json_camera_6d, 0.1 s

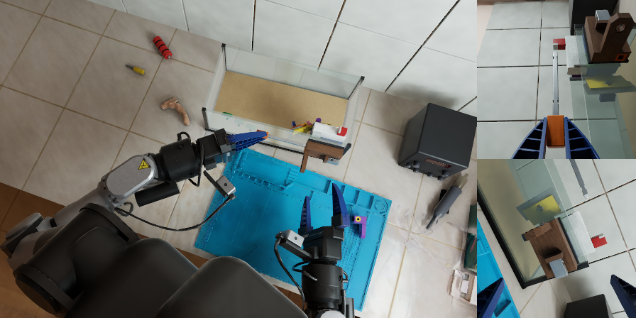R 195 86 948, 5 -92 39, 42 -34 -84, 102. L 50 -54 929, 95 -30 9, 0 28 96, 16. Camera 1055, 0 -27 -96
{"right": {"position": [0.195, 0.086, 0.948], "rotation": [-0.907, -0.205, -0.369, 0.419, -0.337, -0.843], "gripper": 0.102}, "left": {"position": [0.050, -0.054, 0.929], "rotation": [0.314, 0.911, -0.266, -0.005, 0.282, 0.959], "gripper": 0.016}}

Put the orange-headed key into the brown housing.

{"right": {"position": [0.195, 0.086, 0.948], "rotation": [-0.907, -0.205, -0.369, 0.419, -0.338, -0.843], "gripper": 0.102}, "left": {"position": [0.051, -0.054, 0.934], "rotation": [0.312, 0.913, -0.262, -0.003, 0.276, 0.961], "gripper": 0.000}}
